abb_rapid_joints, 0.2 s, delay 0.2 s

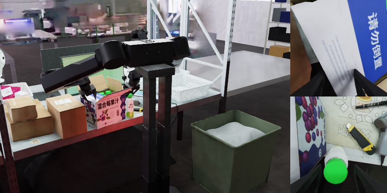R joints -63 27 98 -104 -86 -63 43, 538 -81 175, 32 9 -94, 29 -96 1, 58. L joints 49 -52 -73 107 98 42 -47, 513 210 192, 18 -34 -92, -4 -94 34, 50. Torso joints 17. Base. Camera -1259 721 876, 83 -43 -34, -46 -89 0
T_ROB_R: MoveAbsJ [-63.4,26.8,97.9,-104.4,-85.8,-63.0,43.5], vmax, fine, tool0;
T_ROB_R: g_MoveTo 58.1;
T_ROB_L: MoveAbsJ [48.8,-52.0,-72.9,107.0,97.9,42.2,-46.7], vmax, fine, tool0;
T_ROB_L: g_MoveTo 50.1;
Set_torso [16.6];
Set_base [0.0,0.0,0.0];

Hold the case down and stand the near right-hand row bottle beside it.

T_ROB_R: MoveAbsJ [-66.7,27.0,97.8,-107.7,-86.0,-65.6,47.1], vmax, fine, tool0;
T_ROB_R: g_MoveTo 62.0;
T_ROB_L: MoveAbsJ [48.0,-51.6,-73.5,106.9,97.9,42.2,-46.7], vmax, fine, tool0;
T_ROB_L: g_MoveTo 49.7;
